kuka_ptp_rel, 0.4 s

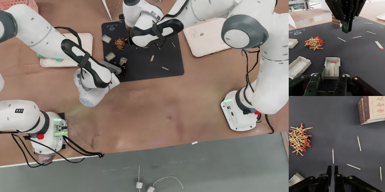R joints 43 36 10 -102 -8 136 44, 402 -4 56, 0 0 -100, 23 -97 0, 11. L joints -4 42 -52 -150 151 109 -147, 307 99 17, 74 -45 -50, -52 -85 0, 32. Camera -163 3 1040, 25 -2 -97, -11 -99 -1

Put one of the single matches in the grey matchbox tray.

R: PTP_REL {A1 0.11, A2 0.46, A3 -0.04, A4 0.20, A5 -0.30, A6 0.23, A7 -0.03}
R: GRIP(11.7)
L: GRIP(31.4)
